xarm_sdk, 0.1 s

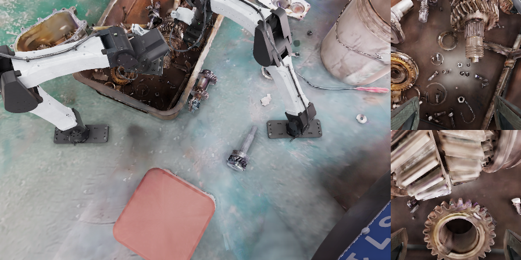R 373 -32 64, 8 23 -97, 92 -38 -2, 90. L 193 123 173, 46 -5 -89, -13 -99 -1, 73. Camera -240 -30 894, 27 0 -96, -2 -100 -1
right.set_servo_cartesian([372.8, -31.8, 64.5, -178.9, -14.2, 67.3])
right.set_gripper_position(781)
left.set_servo_cartesian([193.5, 122.9, 172.5, -179.1, -27.3, -7.8])
left.set_gripper_position(636)

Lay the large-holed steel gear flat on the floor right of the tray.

right.set_servo_cartesian([374.1, -36.4, 53.5, -179.5, -12.9, 65.9])
left.set_servo_cartesian([193.4, 122.8, 172.5, -179.1, -27.3, -7.8])
left.set_gripper_position(640)
